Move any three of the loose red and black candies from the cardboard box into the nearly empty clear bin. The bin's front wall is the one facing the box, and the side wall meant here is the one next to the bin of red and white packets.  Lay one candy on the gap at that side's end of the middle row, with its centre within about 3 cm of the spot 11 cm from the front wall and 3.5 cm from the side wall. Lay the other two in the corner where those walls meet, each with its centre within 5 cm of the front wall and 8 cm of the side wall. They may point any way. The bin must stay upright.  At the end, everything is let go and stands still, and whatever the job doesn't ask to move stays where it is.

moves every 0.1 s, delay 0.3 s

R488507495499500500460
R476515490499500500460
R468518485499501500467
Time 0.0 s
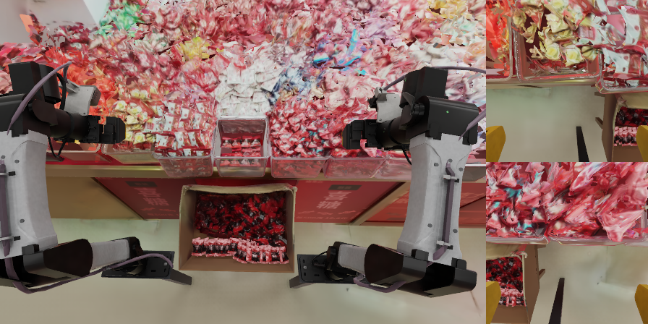C561 R578633341501589546600500499094 L406629345499586551600502498094

R479508489502503499485
R480508489502505499493
R477512490502505499500
R471517486500505500500
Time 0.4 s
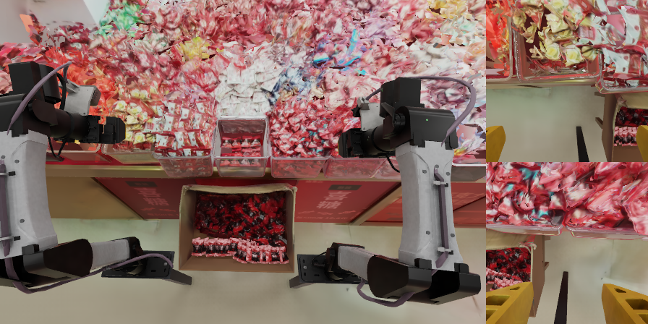C561 R569639338498591542600501504044 L406629345499586551600502498094

R482510491502506500500
R482510491502507500500
R478512491502507499500
R471516487501506499500
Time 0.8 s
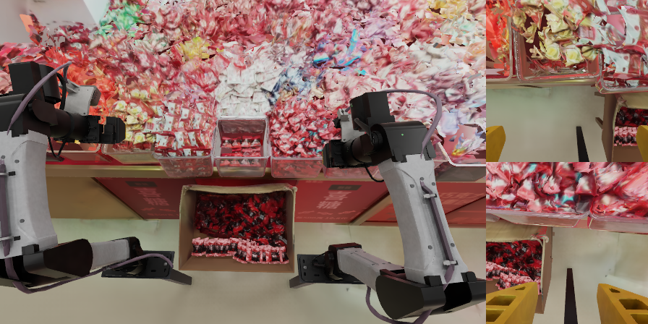C561 R559644333498592540600500505040 L406629345499586551600502498094

R481510493502507500500
R482510493503508500500
R478511492504507500500
R472516488502506500500
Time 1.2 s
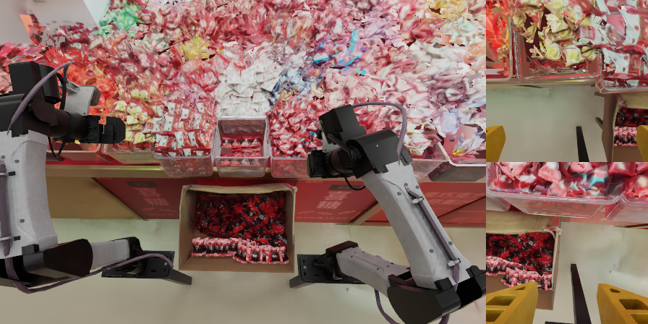C561 R550650329499593537600499505040 L406629345499586551600502498094

R482510493503507501500
R481511495503507501500
R476515494502506500500
R469519490501505500500
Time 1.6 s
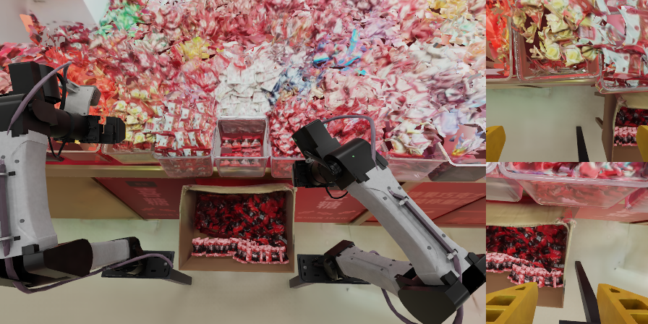C561 R541655325499593537600499505040 L406629345499586551600502498094

R479514494501506500500
R479513495502507500500
R475514494502506500500
R468520491501505500500
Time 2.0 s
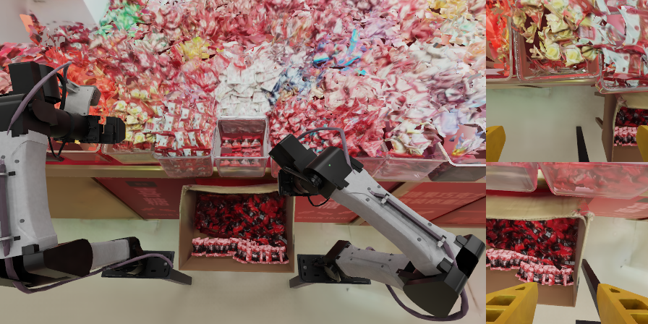C561 R532661321499594535600499504040 L406629345499586551600502498094

R478515494502506500500
R479514494502506500500
R475515493502505501500
R468519490502504501500
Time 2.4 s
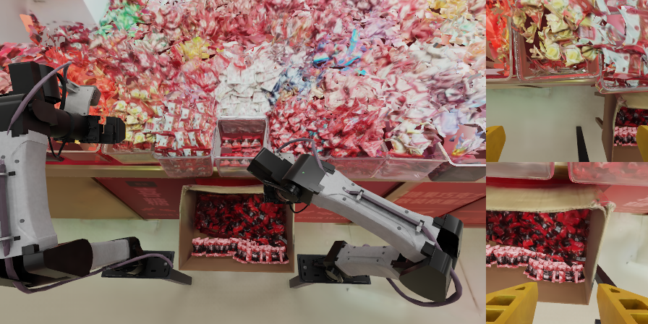C561 R523667318500594534600499503040 L406629345499586551600502498094

R477514493502504500500
R478515493502504500500
R474517494502504501500
R468521491501503501500
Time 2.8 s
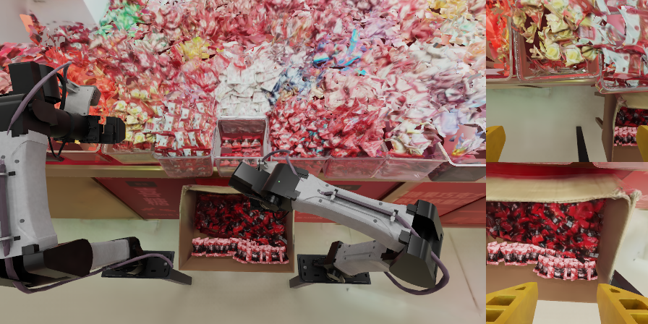C561 R514672314501595532600499502040 L406629345499586551600502498094

R477515494501503500500
R475514494501503502500
R469515494502503503500
R463520491501502503500
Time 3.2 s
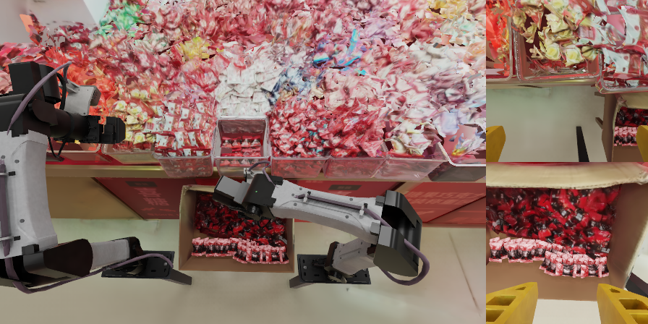C561 R506680311503595530600497501040 L406629345499586551600502498094

R471513495501502503500
R470512496501502504500
R466514494500502505500
R462522491499501505500
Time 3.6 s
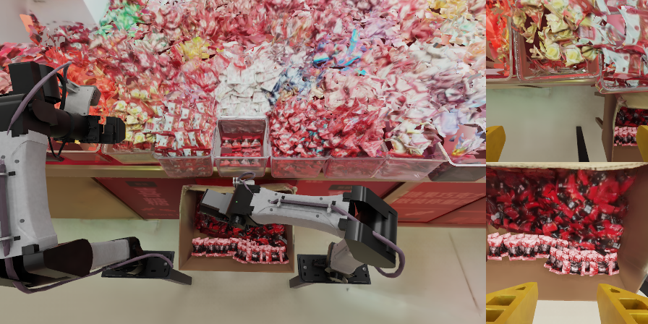C561 R499688307505596529600494501040 L406629345499586551600502498094

R471515493499501504500
R472516493499501504500
R468519493499501505500
R464527491498500504500
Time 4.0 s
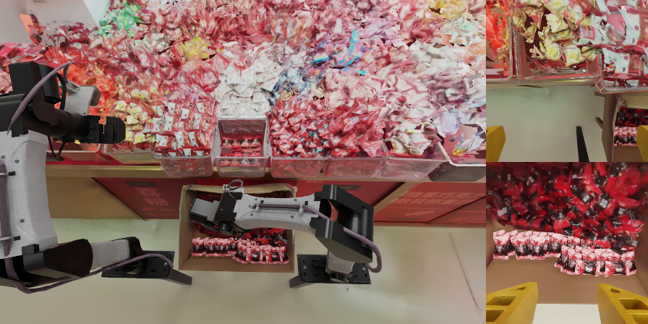C561 R492696305505596527600495501040 L406629345499586551600502498094

R474519493498500503500
R474520494498500503500
R471522494499500505500
R468531492498500504500
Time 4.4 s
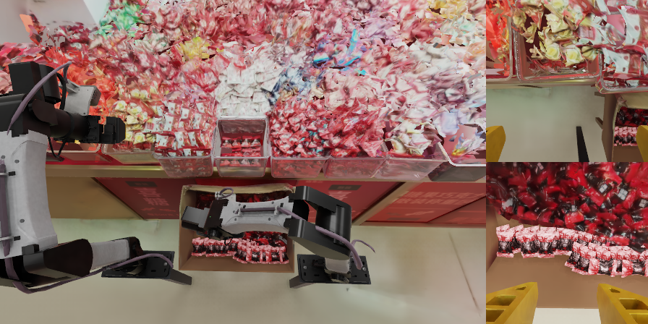C561 R485705303505597525600495501040 L406629345499586551600502498094

R477523492
R477523494498500503500
R474525495498499504500
R472533494497499504500
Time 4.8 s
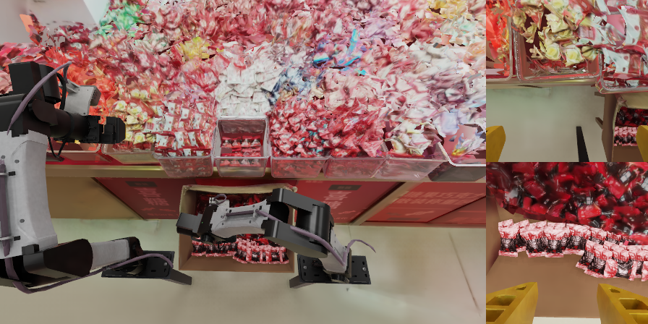C561 R480715301504597522600495502040 L406629345499586551600502498094

R480526494497499502500
R481526494497499502500
R477528495497498504500
R476534494497498504500
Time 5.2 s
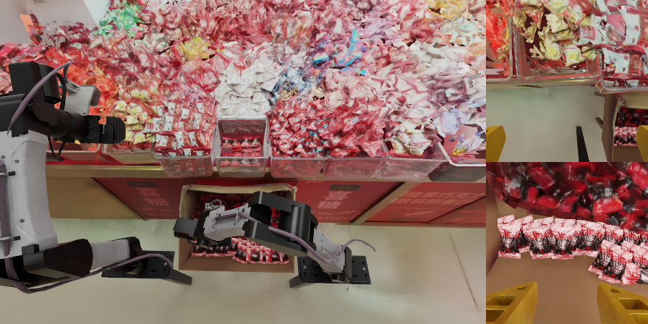C561 R476725300504598519600496502040 L406629345499586551600502498094

R483527494498498502500
R485523495498498502500
R482518497498497503500
R482518498498497503500
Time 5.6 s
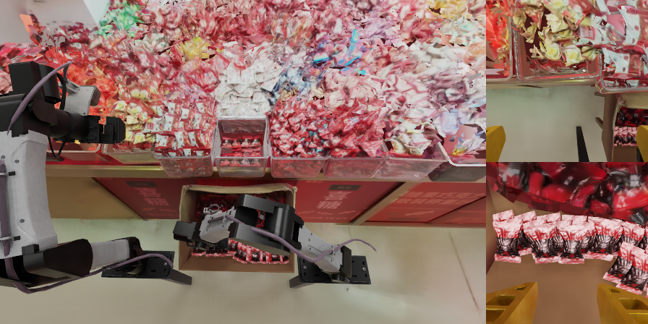C561 R472736298503599516600496503040 L406629345499586551600502498094

R485517498499497502500
R486514499499498503500
R486510499500498503500
R486508499500498503500
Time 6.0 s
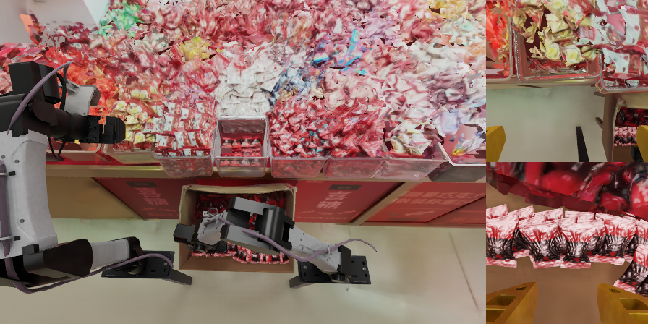C561 R471743297504599513600496503040 L406629345499586551600502498094

R486508500500498503500
R487509500500497503500
R487509500499497502500
R488507500500498502500
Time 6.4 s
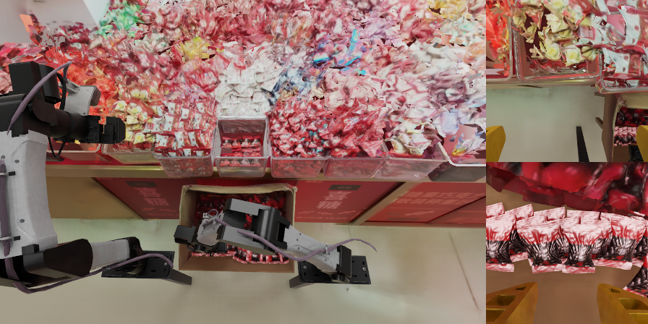C561 R470747297503599512600496504040 L406629345499586551600502498094

R488504500500498502500
R490501501500498502500
R489500501500498503500
R490500501501498503500
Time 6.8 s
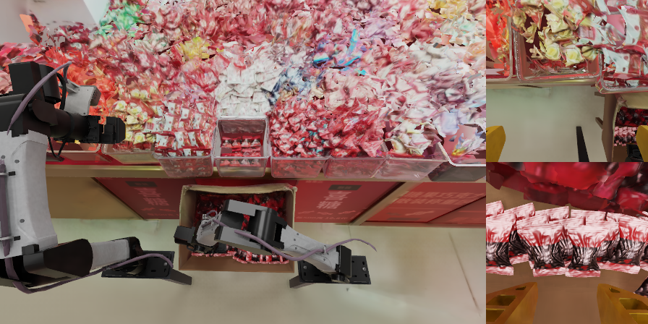C561 R470749297503599511600496505040 L406629345499586551600502498094

R490500501
R492500501
R495501501
R498501500
